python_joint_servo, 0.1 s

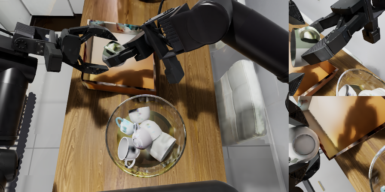R joints -83 -27 74 -86 79 -56 7, 505 94 167, 19 70 -69, -78 53 32, 76. L joints -38 30 -17 -75 -3 -41 -81, 509 93 169, 12 -86 -49, -58 34 -74, 95. Camera 146 8 714, 37 -1 -93, -1 -100 1
right.servo_j([-1.449, -0.465, 1.283, -1.497, 1.379, -0.980, 0.117])
right.gripper.move(0.076)
left.servo_j([-0.671, 0.516, -0.301, -1.306, -0.055, -0.716, -1.416])
left.gripper.move(0.095)

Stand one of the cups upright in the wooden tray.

right.gripper.move(0.035)
left.servo_j([-0.668, 0.507, -0.304, -1.305, -0.068, -0.714, -1.405])
